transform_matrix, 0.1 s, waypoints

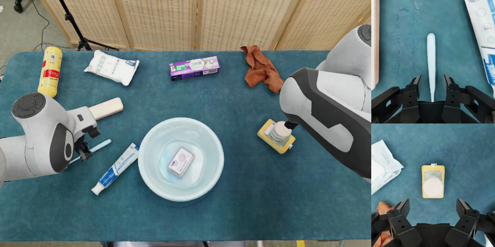R 553 -301 197, 0 0 -100, -79 62 0, 75. L 441 343 52, -1 1 -100, -79 -61 0, 36. Camera 244 -9 852, 37 3 -93, 9 -100 0
right matrix: -0.618 -0.786 0.002 0.553 -0.786 0.618 -0.001 -0.301 0.000 -0.002 -1.000 0.197; gripper: 0.075
left matrix: 0.610 -0.792 -0.011 0.441 -0.792 -0.610 0.006 0.343 -0.012 0.005 -1.000 0.052; gripper: 0.036

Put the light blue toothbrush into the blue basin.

right matrix: -0.621 -0.784 0.000 0.553 -0.784 0.621 -0.006 -0.301 0.005 -0.004 -1.000 0.197
left matrix: 0.608 -0.794 -0.006 0.442 -0.794 -0.608 0.005 0.343 -0.008 0.002 -1.000 0.042
